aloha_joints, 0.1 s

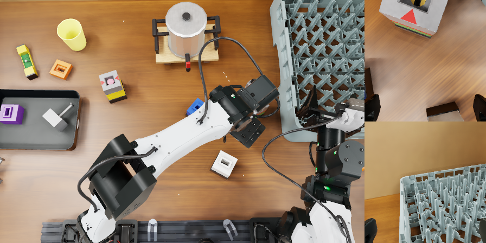R joints -17 48 10 36 -4 4, 307 -329 225, 98 -21 -4, -22 -97 -9, 93. L joints -53 118 98 -54 -1 -11, 271 -122 115, 16 -23 -96, -68 -73 6, 82. Camera 33 24 898, 30 0 -95, -1 -100 -1
[-0.917, 2.056, 1.704, -0.939, -0.009, -0.190, 0.88, -0.305, 0.833, 0.182, 0.624, -0.071, 0.072, 1.00]

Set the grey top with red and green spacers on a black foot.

[-0.853, 2.066, 1.740, -0.797, 0.051, 0.113, 0.88, -0.305, 0.833, 0.182, 0.624, -0.071, 0.072, 1.00]
